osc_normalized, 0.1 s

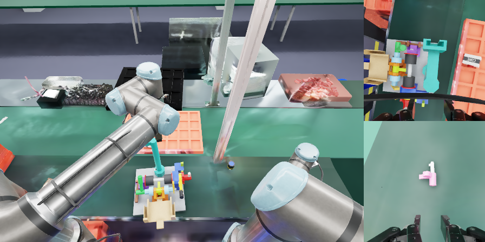R 408 -495 59, 10 -18 -98, -95 -32 -4, 34. L 452 137 328, -4 -2 -100, 97 23 -4, 48. Camera -59 10 974, 68 4 -73, 5 -100 0

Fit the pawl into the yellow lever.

[0.000, -0.015, -0.002, -0.004, 0.001, 0.009, 0.23, 0.000, 0.003, 0.005, 0.000, -0.007, -0.013, -0.08]
